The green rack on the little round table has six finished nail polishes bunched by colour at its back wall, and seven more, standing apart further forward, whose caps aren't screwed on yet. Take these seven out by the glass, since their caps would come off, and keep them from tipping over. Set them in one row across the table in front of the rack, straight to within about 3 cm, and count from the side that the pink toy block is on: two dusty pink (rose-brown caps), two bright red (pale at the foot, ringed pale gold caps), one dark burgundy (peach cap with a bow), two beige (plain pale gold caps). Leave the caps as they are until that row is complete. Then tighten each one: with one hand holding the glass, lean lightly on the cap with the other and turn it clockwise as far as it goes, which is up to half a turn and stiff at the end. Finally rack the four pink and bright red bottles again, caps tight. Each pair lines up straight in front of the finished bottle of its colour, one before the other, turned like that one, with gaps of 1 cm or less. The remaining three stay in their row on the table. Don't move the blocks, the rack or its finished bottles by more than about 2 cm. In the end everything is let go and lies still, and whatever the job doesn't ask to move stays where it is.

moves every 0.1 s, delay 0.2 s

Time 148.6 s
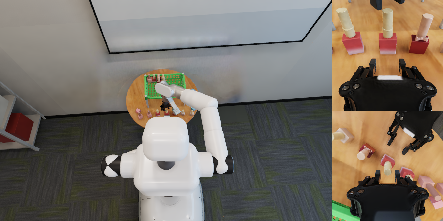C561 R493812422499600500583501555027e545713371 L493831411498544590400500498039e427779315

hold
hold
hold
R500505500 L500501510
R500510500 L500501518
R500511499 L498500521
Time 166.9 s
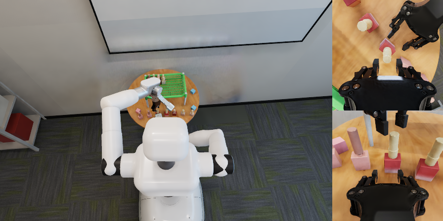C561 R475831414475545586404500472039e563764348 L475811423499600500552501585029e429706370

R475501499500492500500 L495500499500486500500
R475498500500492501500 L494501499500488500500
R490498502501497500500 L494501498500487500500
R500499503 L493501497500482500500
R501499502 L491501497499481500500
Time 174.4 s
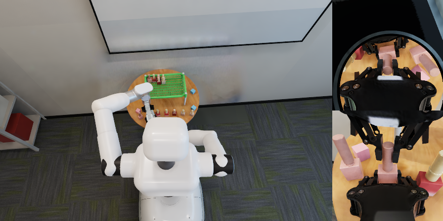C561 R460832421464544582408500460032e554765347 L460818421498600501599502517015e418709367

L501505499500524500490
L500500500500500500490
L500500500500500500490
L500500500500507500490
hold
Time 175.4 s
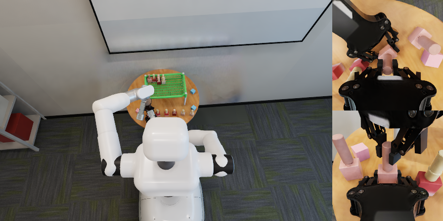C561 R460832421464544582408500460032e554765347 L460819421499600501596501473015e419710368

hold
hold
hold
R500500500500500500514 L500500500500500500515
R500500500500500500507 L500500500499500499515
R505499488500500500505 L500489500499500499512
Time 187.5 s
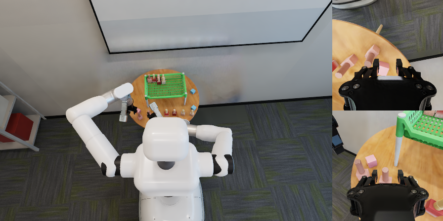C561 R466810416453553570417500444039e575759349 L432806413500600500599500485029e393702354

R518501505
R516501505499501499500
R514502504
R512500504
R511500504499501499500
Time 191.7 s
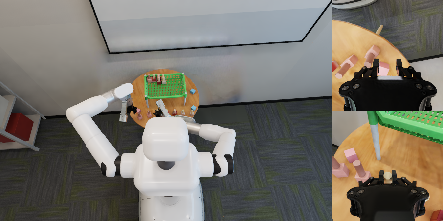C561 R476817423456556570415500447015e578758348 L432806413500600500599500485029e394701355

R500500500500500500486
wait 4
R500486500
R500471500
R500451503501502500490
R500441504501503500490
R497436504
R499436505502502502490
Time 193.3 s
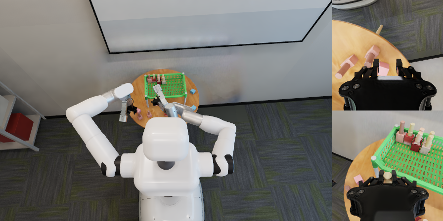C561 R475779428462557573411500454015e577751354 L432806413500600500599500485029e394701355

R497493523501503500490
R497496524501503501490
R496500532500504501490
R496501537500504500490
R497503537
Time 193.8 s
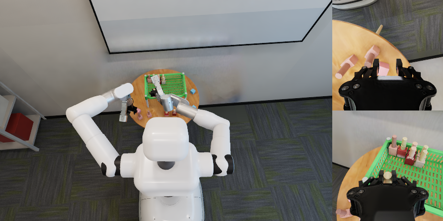C561 R472777443468557575408500460015e568748360 L432806413500600500599500485029e394701355

R498506534501502500490
R500508529
R499504518
R501502515
R499503514
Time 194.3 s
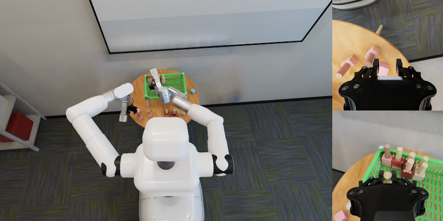C561 R471781459470557577407500463015e559744363 L432806413500600500599500485029e394701355

R500503514
R500502512
R500501510
R500500508
R499500508
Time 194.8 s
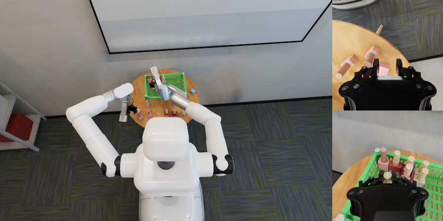C561 R471784465470557577407500464015e555743364 L432806413500600500599500485029e394701355

R499500509
R500500508
R500499505
R500498503
R500497502
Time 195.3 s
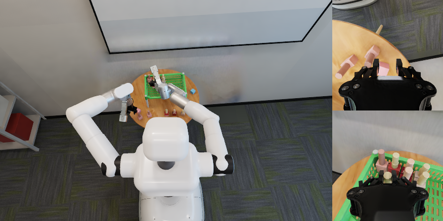C561 R470785468470557577407500464015e553742365 L432806413500600500599500485029e394701355

R500497502
R500497501
R500497501
R500498501
hold
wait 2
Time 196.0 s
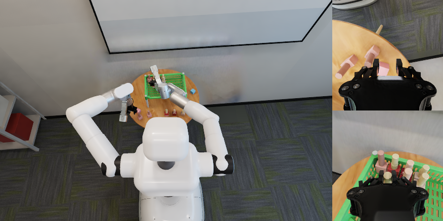C561 R470785468470557577407500464015e552741365 L432806413500600500599500485029e394701355

R500501506
R499502511
R500502508
R500502506
R499503507
R500503508
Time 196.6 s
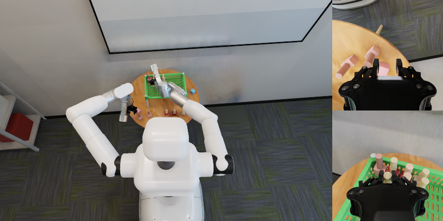C561 R470785471470557577407500464015e550740366 L432806413500600500599500485029e394701355

R499502506
R500503506
R499504505
R500505505
R500503502
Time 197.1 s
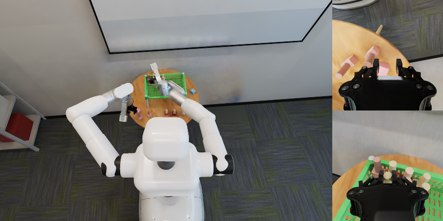C561 R470787475470557577407500464015e546739366 L432806413500600500599500485029e394701355

hold
hold
hold
R500500500500500500515
R500500500500500500515
R500500500500500500512
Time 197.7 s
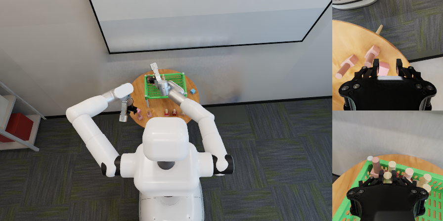C561 R470787476470557577407500464015e545738366 L432806413500600500599500485029e394701355

hold
R503490493
R505481486
R508485476
R511494468
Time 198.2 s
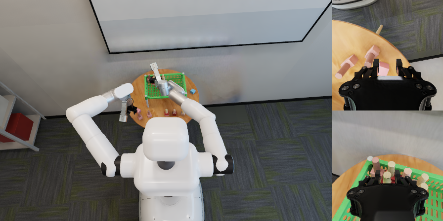C561 R471785474471556577407501464028e548739366 L432806413500600500599500485029e394701355

R511501467
R511502467
R512502465499501501500
R513503465
R511503464
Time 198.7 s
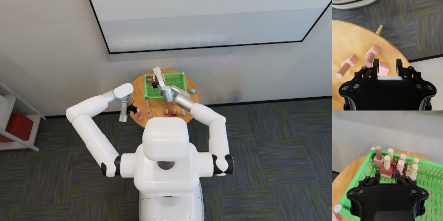C561 R477781459471556578407501465028e563744363 L432806413500600500599500485029e394701355

R513503465
R512503465
R513508466
R512513466
R513516468
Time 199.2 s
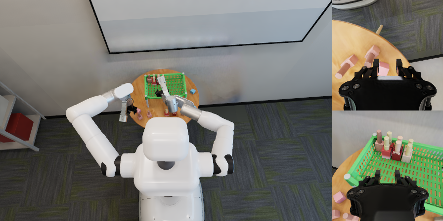C561 R483781442471556578406501465028e575750356 L432806413500600500599500485029e394701355

R511522471499501500500
R511527474
R509531475
R509533479499501499500
R508534482
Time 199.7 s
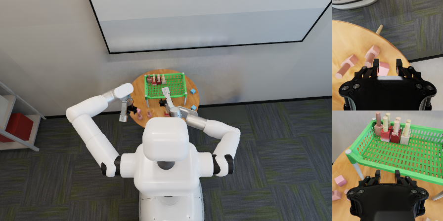C561 R489790429472556578406500466028e584755348 L432806413500600500599500485029e394701355

R507532484
R505524488
R505520491499501500500
R504517492
R504517493
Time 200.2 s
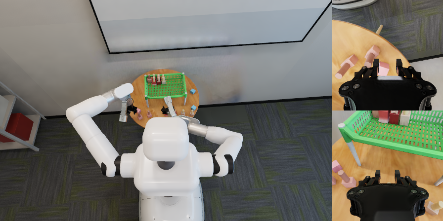C561 R492802422473556579406501467028e587758342 L432806413500600500599500485029e394701355

R503514494
R503511495
R502510496
R502510496
R503510496
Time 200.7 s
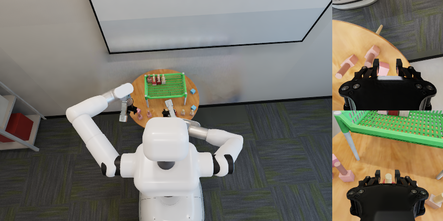C561 R494808419473556579405500468028e588760340 L432806413500600500599500485029e394701355

R503509496
R502506498
R501504498
R500503499
R500503499
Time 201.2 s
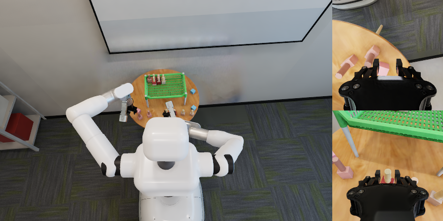C561 R494810418473556579405500468028e588760339 L432806413500600500599500485029e394701355

R501503499
R500502499
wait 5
R499505504499501500500
R497509508
R497508508
R498505508
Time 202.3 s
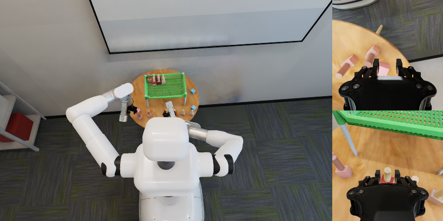C561 R494812418474557578405501468028e588761339 L432806413500600500599500485029e394701355

R498504508
R498503507
R498502507
R498503506
R498503506
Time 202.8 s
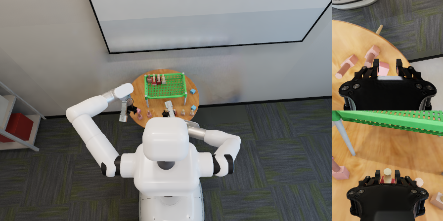C561 R493816422474557578405500469028e585762340 L432806413500600500599500485029e394701355

R499501504
R499498503
R499498502
R499498502
R500498501
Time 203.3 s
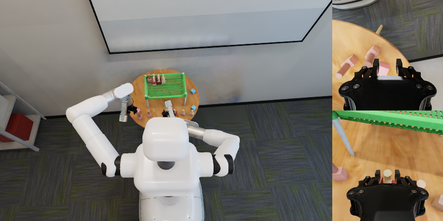C561 R493818423474557578405500469028e583762340 L432806413500600500599500485029e394701355

R500498501
R500498501
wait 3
R500500500501500500472
R500500500501500500472
R500501499500500500484
R500501500499501500486
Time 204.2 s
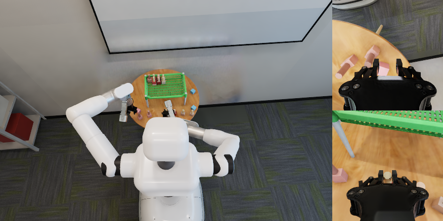C561 R493817424474556579405500469016e583762341 L432806413500600500599500485029e394701355

R500501500500501500486
R500501500500500500486
hold
hold
hold
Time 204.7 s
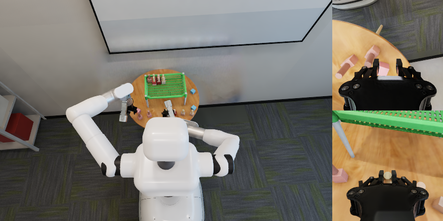C561 R492817424474556579405500469015e583762341 L432806413500600500599500485029e394701355

hold
R500486499
R501472499
R499452503
R499441504
R497436505
R497436504502498501490
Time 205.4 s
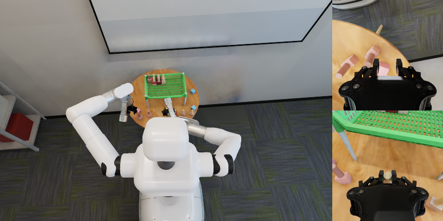C561 R493806422475558577405501469015e585759342 L432806413500600500599500485029e394701355

R492439513502498501490
R487443522503499501490e484492518
R480460528503499501490e476496519
R477479529
R477489530500499501490
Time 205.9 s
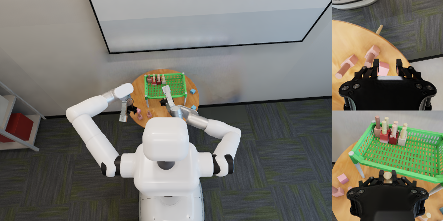C561 R489780428474557577406501467015e583754349 L432806413500600500599500485029e394701355

R477491531
R478493532
R477496531501499500490
R485497518
R490501520
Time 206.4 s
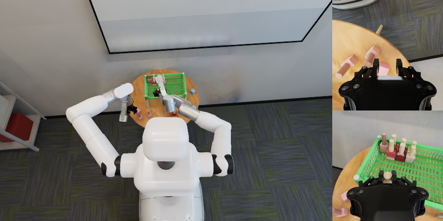C561 R478777442472557577406500466015e570751357 L432806413500600500599500485029e394701355

R489506525
R489506527
R492502518501499500490
R496503514
R498505514
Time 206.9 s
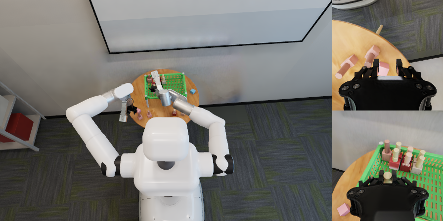C561 R472780453471557577407500464015e562748361 L432806413500600500599500485029e394701355

R499505512
R498502510
R498501508
R498501507
R498501507
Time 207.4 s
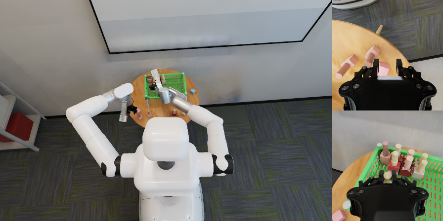C561 R472783458471557576407500464015e559746362 L432806413500600500599500485029e394701355

R498501507
R498500507
R498499505
R499497503
R498496501
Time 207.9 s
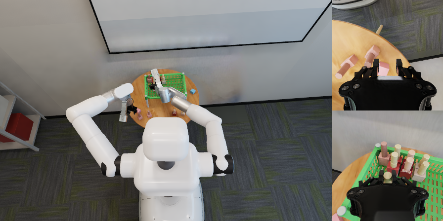C561 R471786461471557576407500464015e557746363 L432806413500600500599500485029e394701355

R498496501
R499496501
R499496501
R499497501
R499498500
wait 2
